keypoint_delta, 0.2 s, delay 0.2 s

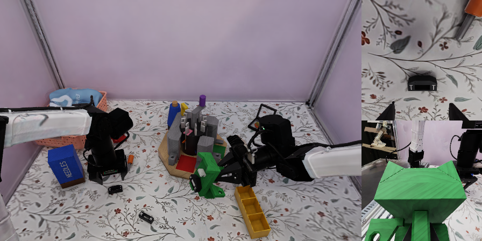R 80 494 366, -95 13 -28, -28 1 96, 14. L -215 617 444, 1 100 0, 97 -1 24, 62. Camera 679, 0 65 76, 100 0 0

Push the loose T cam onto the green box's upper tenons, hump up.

R500500500496500513504500487 L503535498509497506500501504
